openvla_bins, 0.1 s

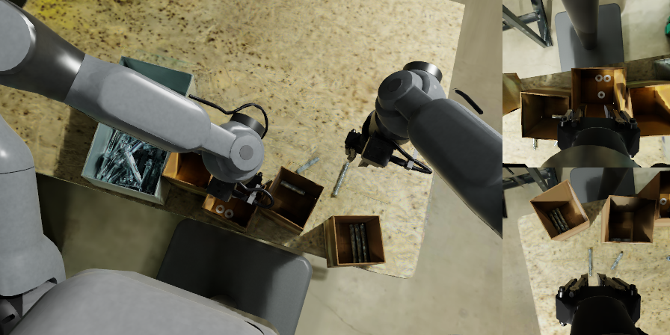R 228 -12 888, 0 28 96, -91 -40 11, 21. L -22 40 914, 3 26 96, -90 -41 13, 41. Camera 1000, 0 -27 -96

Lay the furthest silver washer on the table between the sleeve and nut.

128 128 128 128 128 128 61 126 133 145 129 129 130 119
